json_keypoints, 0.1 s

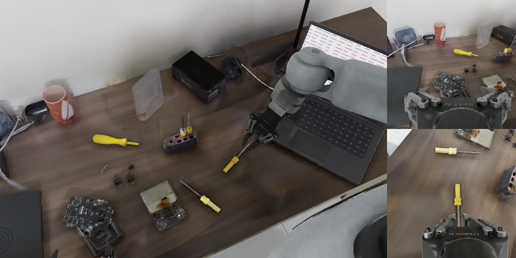R 417 -112 41, 1 43 -90, 89 41 21, 15. L 296 353 171, 78 -19 -60, -24 -97 0, 102. Camera 5 233 971, 48 -22 -85, -41 -91 0
{"right": {"points": [415.5, -163.6, 149.6, 401.6, -119.4, 37.5, 432.8, -104.9, 44.9]}, "left": {"points": [202.2, 376.3, 242.1, 281.1, 293.9, 170.7, 310.3, 412.1, 170.4]}}

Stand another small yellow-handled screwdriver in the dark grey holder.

{"right": {"points": [415.8, -162.2, 145.9, 401.1, -118.3, 33.7, 433.4, -103.2, 41.3]}}
